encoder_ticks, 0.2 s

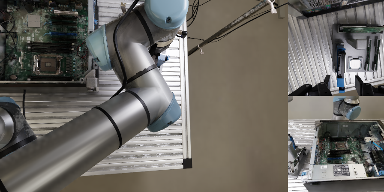R joints 29 -93 115 -122 -93 42, 370 341 219, 18 3 -98, 23 97 7, 49. Camera 197 149 867, 20 7 -98, 98 -3 20
2378,992,3353,658,984,2526,49

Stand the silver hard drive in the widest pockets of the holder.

done
